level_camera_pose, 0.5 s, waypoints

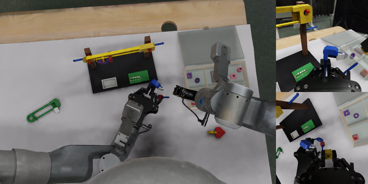R 115 1034 192, -32 91 27, 88 39 -28, 15. L 38 1087 220, 43 20 88, 90 -7 -43, 5. Camera 1190, 0 98 19, 100 0 0
R529759298468591527588539472015 L510772305543520588590493457005

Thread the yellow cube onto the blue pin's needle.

R526759298466590528586542471000 L511772307543517589590494458000
